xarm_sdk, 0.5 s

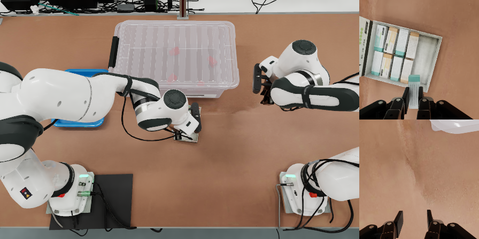R 350 -355 149, 0 0 -100, 99 -14 0, 42. L 215 41 94, 2 -1 -100, -99 -11 -2, 18. Camera -82 21 1040, 35 1 -94, 0 -100 -1
right.set_servo_cartesian([350.2, -354.7, 148.8, -180.0, 0.0, 81.8])
right.set_gripper_position(398)
left.set_servo_cartesian([214.9, 41.3, 93.6, -178.6, -0.5, -83.9])
left.set_gripper_position(169)

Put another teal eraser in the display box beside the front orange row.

right.set_servo_cartesian([346.5, -358.8, 152.6, -179.9, -0.2, 82.4])
right.set_gripper_position(396)
left.set_servo_cartesian([210.6, 15.3, 71.9, -176.8, -1.3, -92.1])
left.set_gripper_position(0)
